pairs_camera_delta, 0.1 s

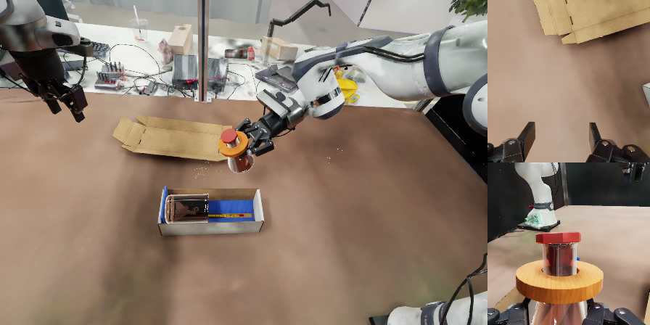R -24 -40 718, -81 56 -14, -54 -64 55, 54. L -439 -122 600, -13 64 76, 94 33 -11, 64. Camera 717, 13 -63 -76

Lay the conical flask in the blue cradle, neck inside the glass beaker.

R: position x=+15 y=+20 z=-20 rotation rx=+4.6 ry=+13.8 rz=-5.3 grip=-40 | L: position x=+0 y=+0 z=+0 grip=+1
